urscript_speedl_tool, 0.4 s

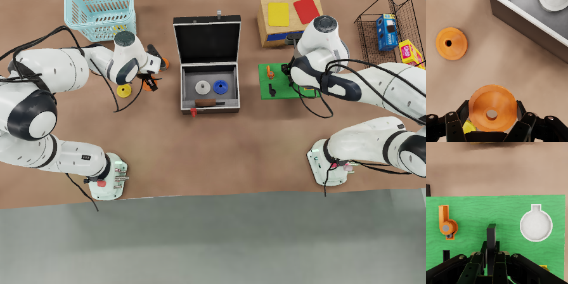R 334 1025 500, 0 100 0, 100 0 4, 13. L -311 1116 511, -1 100 0, 57 1 -82, 76. Camera 1217, -1 98 20, 100 1 0

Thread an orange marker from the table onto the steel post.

speedl(in_tool([0.000, 0.000, 0.000, 0.00, 0.00, 0.00]), a=5) # right
rq_move(254) # right
speedl(in_tool([0.127, 0.061, -0.041, 0.00, 0.00, 0.01]), a=5) # left
rq_move(154) # left
